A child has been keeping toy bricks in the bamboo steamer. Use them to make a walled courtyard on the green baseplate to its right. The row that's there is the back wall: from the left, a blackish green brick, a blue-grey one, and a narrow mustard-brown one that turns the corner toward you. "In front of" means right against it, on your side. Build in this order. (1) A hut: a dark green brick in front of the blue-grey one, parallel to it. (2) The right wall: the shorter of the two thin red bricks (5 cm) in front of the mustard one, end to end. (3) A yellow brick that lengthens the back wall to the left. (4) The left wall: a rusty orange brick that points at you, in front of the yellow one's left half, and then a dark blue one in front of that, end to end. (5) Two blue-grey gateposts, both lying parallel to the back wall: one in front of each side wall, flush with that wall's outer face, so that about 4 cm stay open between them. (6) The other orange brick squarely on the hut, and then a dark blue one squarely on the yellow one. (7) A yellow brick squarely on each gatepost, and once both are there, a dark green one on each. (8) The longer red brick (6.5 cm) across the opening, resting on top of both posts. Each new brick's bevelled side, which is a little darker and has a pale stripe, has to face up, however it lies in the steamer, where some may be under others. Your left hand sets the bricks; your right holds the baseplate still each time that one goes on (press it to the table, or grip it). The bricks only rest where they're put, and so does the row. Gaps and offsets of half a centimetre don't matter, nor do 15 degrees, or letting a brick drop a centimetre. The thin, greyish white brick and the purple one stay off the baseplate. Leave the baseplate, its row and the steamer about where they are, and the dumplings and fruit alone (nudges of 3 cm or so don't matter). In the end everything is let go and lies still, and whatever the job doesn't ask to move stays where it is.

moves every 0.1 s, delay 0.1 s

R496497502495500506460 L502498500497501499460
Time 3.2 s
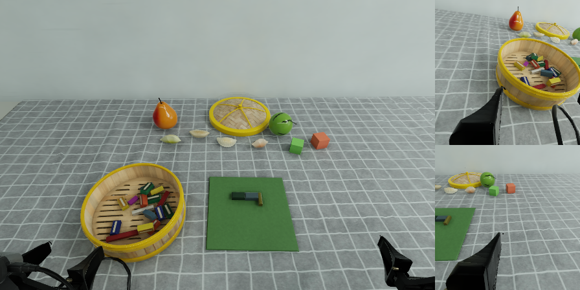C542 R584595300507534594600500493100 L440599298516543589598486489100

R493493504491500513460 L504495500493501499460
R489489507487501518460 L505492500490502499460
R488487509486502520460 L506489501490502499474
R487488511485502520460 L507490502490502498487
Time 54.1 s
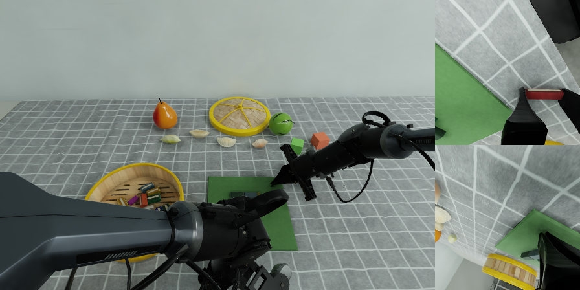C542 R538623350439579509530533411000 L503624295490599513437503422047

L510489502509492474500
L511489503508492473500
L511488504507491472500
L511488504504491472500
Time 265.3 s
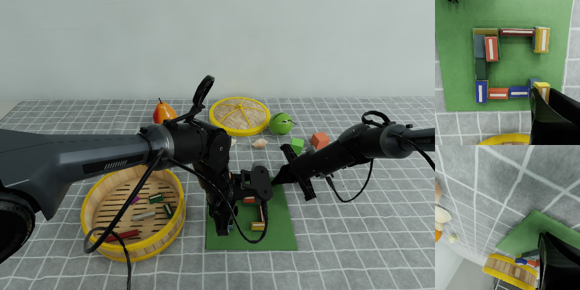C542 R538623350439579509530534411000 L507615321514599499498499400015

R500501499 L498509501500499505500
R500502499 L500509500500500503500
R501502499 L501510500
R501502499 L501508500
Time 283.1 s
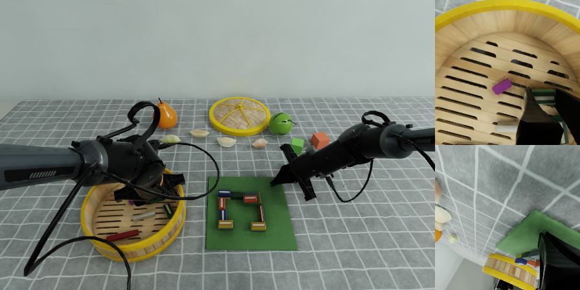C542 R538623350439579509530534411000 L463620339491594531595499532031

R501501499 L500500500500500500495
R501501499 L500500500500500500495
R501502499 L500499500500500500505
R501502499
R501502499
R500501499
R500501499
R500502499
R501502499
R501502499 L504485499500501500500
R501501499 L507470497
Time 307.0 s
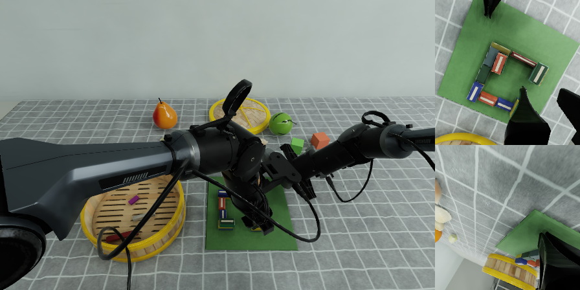C542 R538623350439579509530534411000 L520610320517598508538501407044

R501502499 L509499498499518498500
R501502499 L510498498499519497500
R501502499 L509498498499516497500
R501502499 L510499498499517497500
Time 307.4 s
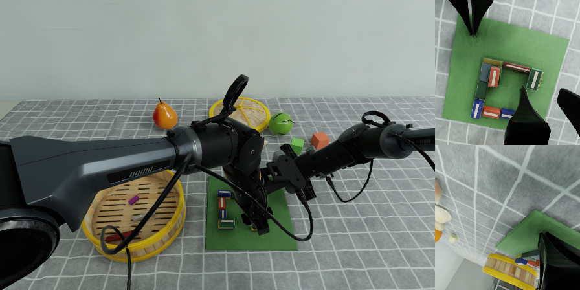C542 R538623350439579509530534411000 L522611320521598504518500402044

R500502499 L511499497499519496500
R500501499 L509499498499516497500
R501502498 L506499497499510498500
R501502499 L504499497499504499500
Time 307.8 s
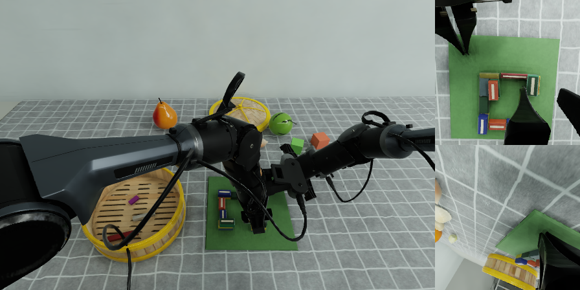C542 R538623350439579509530534411000 L524611320524597501501500400044

R501502499 L504498498
R501502499 L503498498
R500502498 L503499498
R500501498 L503499498
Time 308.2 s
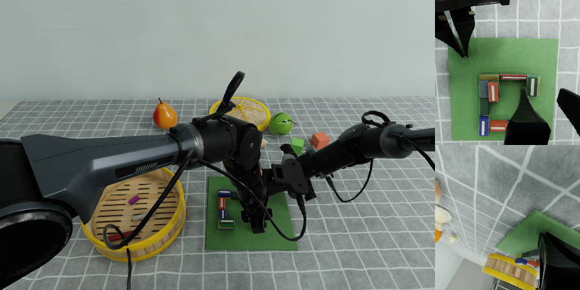C542 R538623350439579509530534411000 L524611320524597500499500400044

R501502499 L502499498
R501502499
R501502499
R501501499
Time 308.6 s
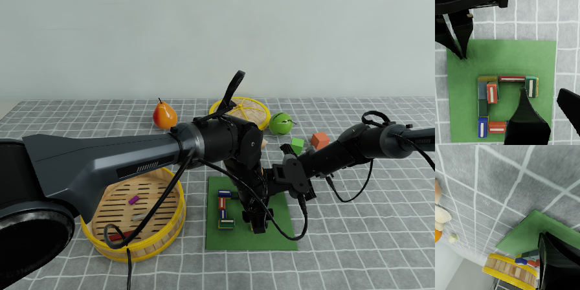C542 R538623350439579509530534411000 L525611320524597499499499400044

R500501499
R500502498 L500508501
R500502499 L500514501500500501500
R501502499 L500515501
R501501499 L499516501
R501502499 L499516501
R501502499 L499516501
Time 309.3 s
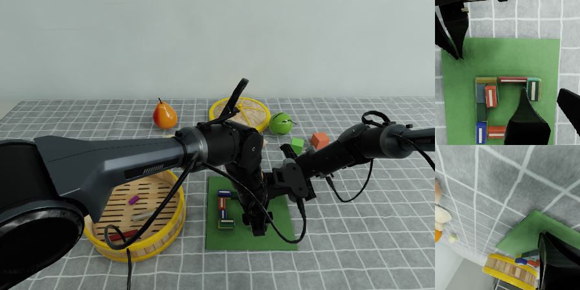C542 R538623350439579509530534411000 L525614320524597498498499400044

R501502499 L499515501
R500502498 L499511500
R500502498 L500510500
R500502499 L500511500
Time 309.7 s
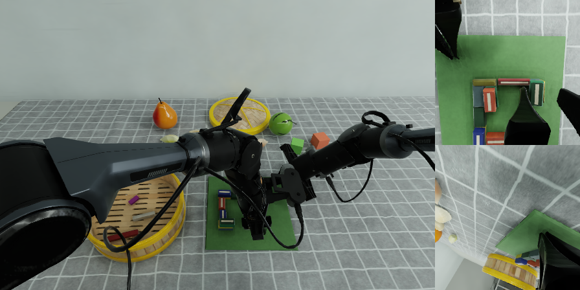C542 R538623350439579509530534411000 L525617320523597498498499400044

R501502499 L499513500
R501501499 L499511500
R501502499 L499507500
R501502499 L499504500
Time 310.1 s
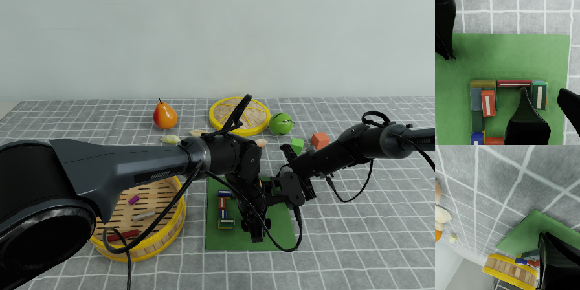C542 R538623350439579509530534411000 L525620320523597498498499400044

R500501499 L499504500
R500501499 L499504500
R501502498 L499504500
R501502499 L499503500
R501502499
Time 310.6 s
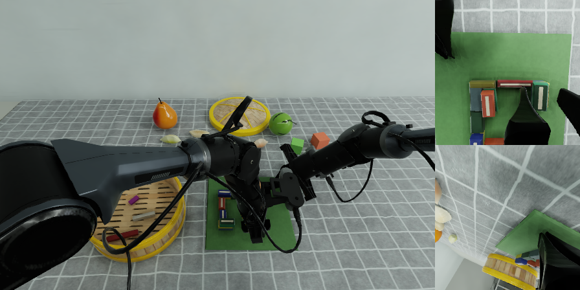C542 R538623350439579509530534411000 L525620320524597499498499400044

R501502499
R500501499
R500501499
R500502499 L500501501500500500495
R501502499 L500501501500500500495
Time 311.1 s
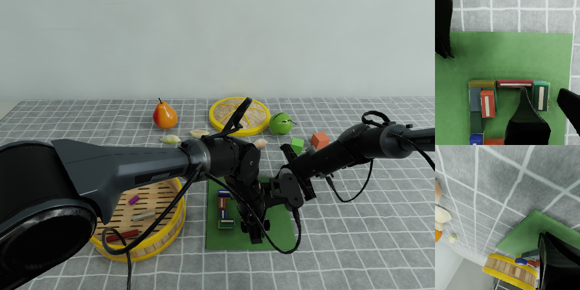C542 R538623350439579509530534411000 L525621320524597499498499400043

R501502499 L500501501500500500495
R501502499 L500501501499500500495
R501501499 L500501501500500500495
R501502499 L500500501500500500495
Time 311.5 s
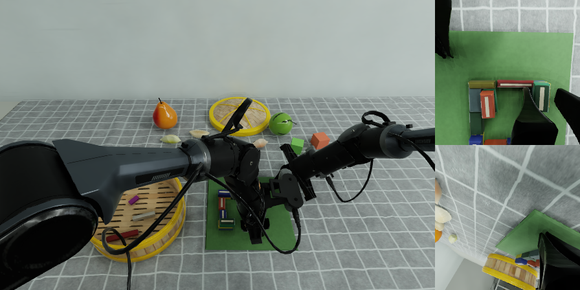C542 R538623350439579509530534411000 L525621320524597499498499400036

R500502499 L501499500500500500495
R500502499 L501499500500500500495
R501501499 L500499501500500500495
R501502499 L500499501500500500495
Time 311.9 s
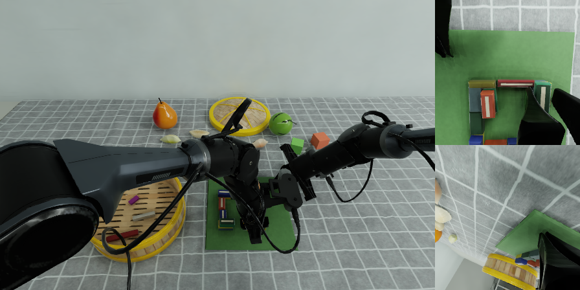C542 R538623350439579509530534411000 L524621320524597498498499400029

R501502499 L500499500500500500495
R501502498 L501499500500500500495
R500501499 L501499500500500500495
R500502499 L500499500500500500495
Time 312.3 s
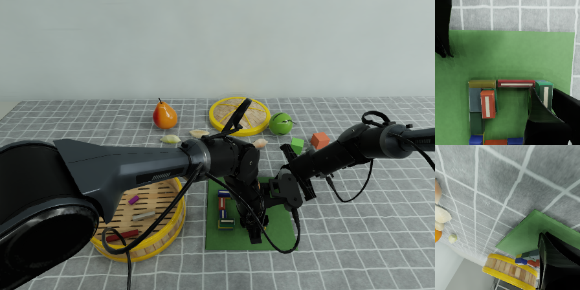C542 R538623350439579509530534411000 L524621320524597498498499400022

R500502498 L500499500500500500495
R501501499 L499500500500500500495
R501502499 L499500500500500500495
R501502499 L500500499500500500495
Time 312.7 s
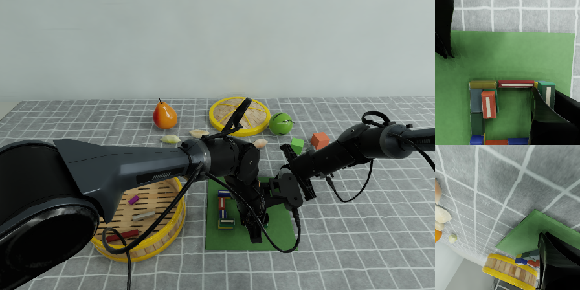C542 R538623350439579509530534411000 L525621320524597499498499400016

R501501499 L500500499500500500495
R501502499 L500500500500500500515
R500502499 L499500500500500500515
R500502498 L499500500500500500510
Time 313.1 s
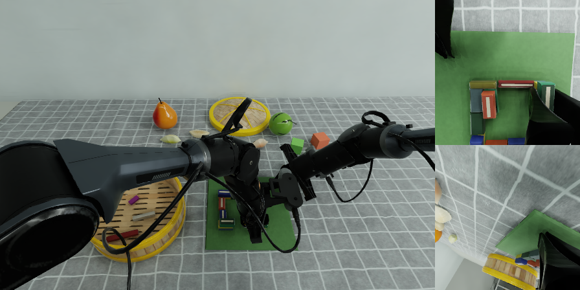C542 R538623350439579509530534411000 L525621320524597499498499400025

R500501498
R501502499
R501502499
R501502499
R501502499
R500501499 L498486499
R500502498 L496471499
R500502498 L487464498498492501500
R501502499 L480462500496484502500
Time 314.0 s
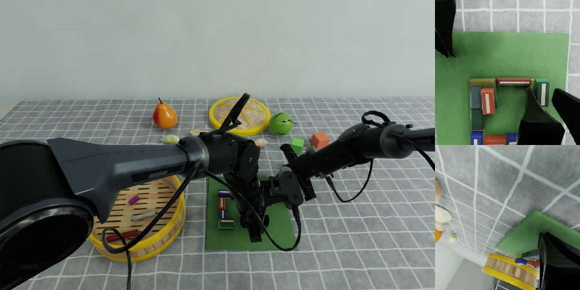C542 R538623350439579509530534411000 L524618319523597498499498400030

R501501499 L473469501495478503500
R501501499 L469476500495476504500
R501502499 L466483498495476504500
R501502499 L463489496494475505500
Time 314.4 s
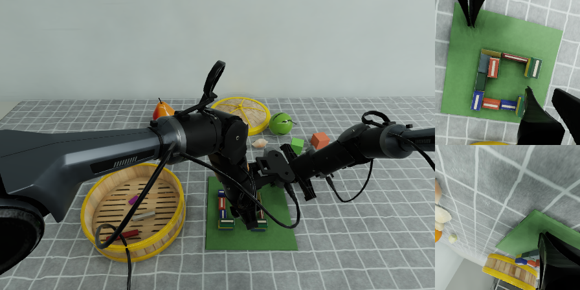C542 R538623350439579509530534411000 L516608320521598498521493403030

R500502499 L461492496494475505500
R500501498 L461494496495475505500
R501502498 L461495496496475504500
R501502499 L461496496496475504500
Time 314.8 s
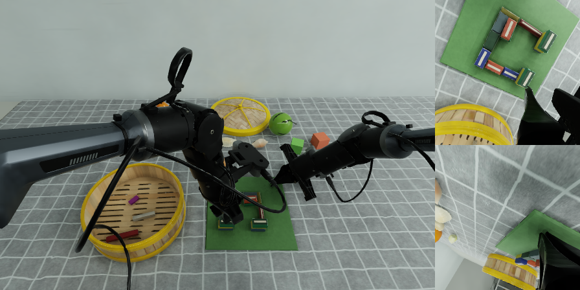C542 R538623350439579509530534411000 L504605319517598497548489413030

R501501499 L461497497496475504500
R501502499 L462497497496475504500
R500502498 L462498497496475505500
R500502498 L461498496497475505500
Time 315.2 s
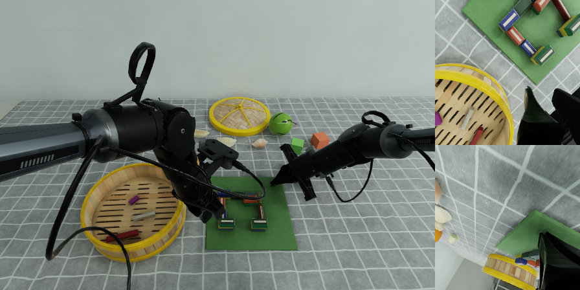C542 R538623350439579509530534411000 L492604318515599498570488430030

R501501499 L461499496497475505500
R501502499 L461499496497475504500
R501502499 L461500496497475504500
R500501499 L461500496498475504500
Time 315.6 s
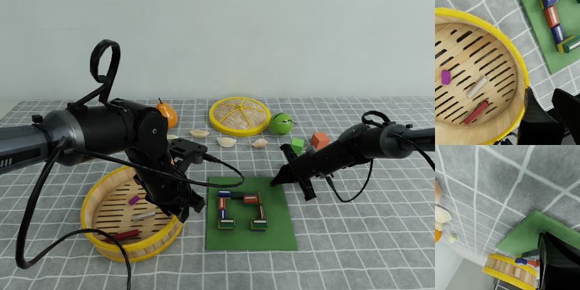C542 R538623350439579509530534411000 L480604318511599498588489453030

R500502499 L461501496498475505500
R501502499 L461502496498475505500
R501501499 L461503496499475505500
R501501499 L462504496499475504500
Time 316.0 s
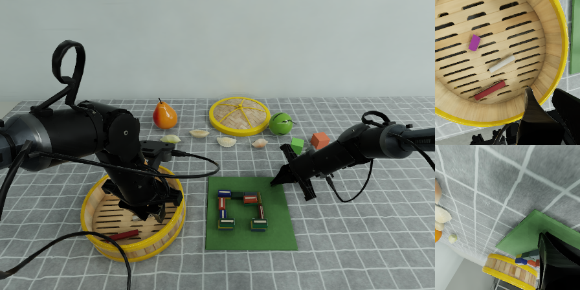C542 R538623350439579509530534411000 L468604317508600498598492480030

R500502499 L474503497499484503500
R500502499 L477504497500485503500
R501502499 L478506498500486503500
R501502499 L478507498500485503500
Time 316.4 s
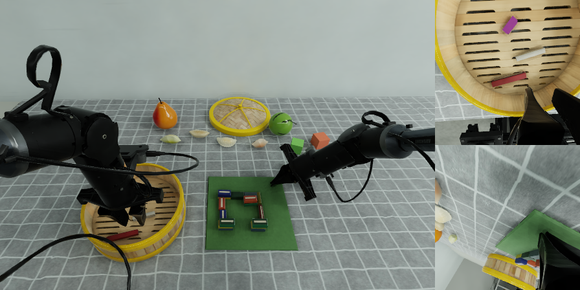C542 R538623350439579509530534411000 L459606315505600497600495500030

R501501499 L484504501501489502500
R501502499 L488504502502491502500
R500502499 L490505502502492502500
R500501498 L490506502502492502500
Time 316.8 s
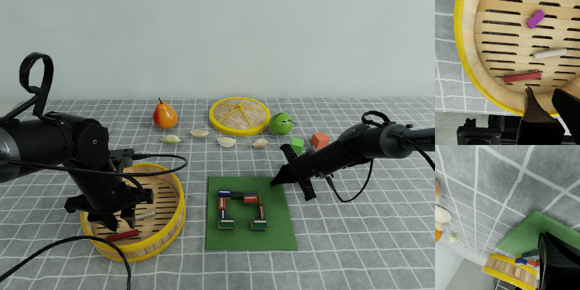C542 R538623350439579509530534411000 L454608314503600497599497513030

R501502498 L490506502502493501500
R501502499 L491506502502494501500
R501502499 L491506502502494501500
R501501499 L492505502502494502500
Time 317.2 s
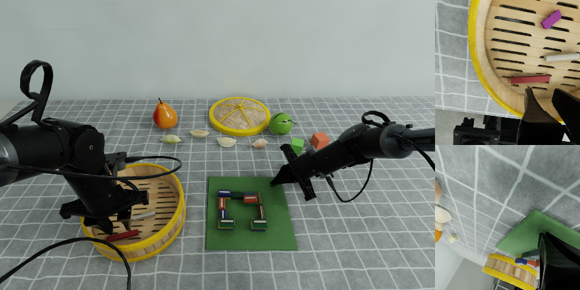C542 R538623350439579509530534411000 L452610314502600497598498520030

R500501499 L494503503502495502500
R500502498 L496502503502497501500
R500502499 L497501503
R501502499 L497501502
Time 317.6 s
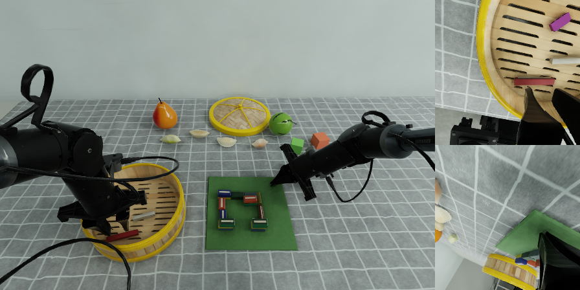C542 R538623350439579509530534411000 L450611314502600498597499525030

R501502499 L498500502
R501502499 L498500502
R501501499 L499500502
R501502498
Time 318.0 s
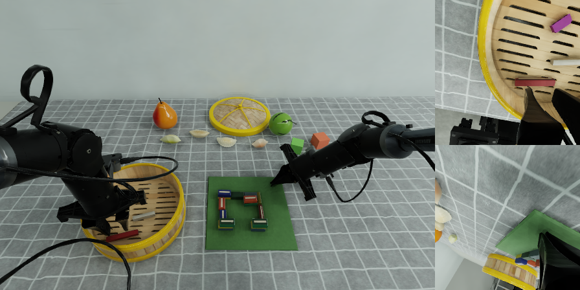C542 R538623350439579509530534411000 L450611315502600498597499525030

R501502499
R500501499
R500502498
R500502498 L501503506495500499540
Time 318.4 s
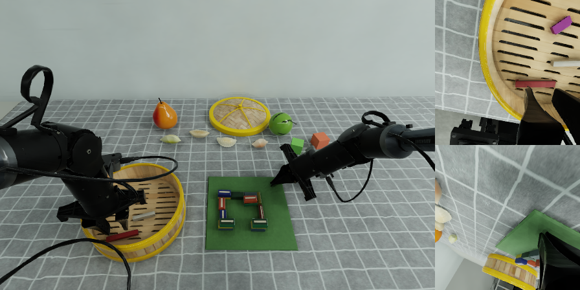C542 R538623350439579509530534411000 L450611315501600499597499525030

R501502499 L501507513490500498540
R501501499 L501512510486501497531
R501501499 L502516502484501496511
R501502499 L503517495485501495500
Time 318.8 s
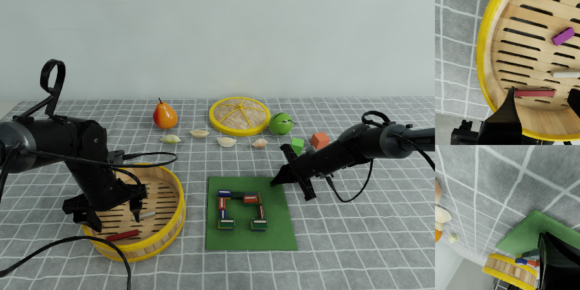C542 R538623350439579509530534411000 L449614319502600492597500526073

R501502499 L503517494486501496500
R500501499 L504513495491501497500
R500502498 L504511497494501498500
R500502498 L506506499497501498500
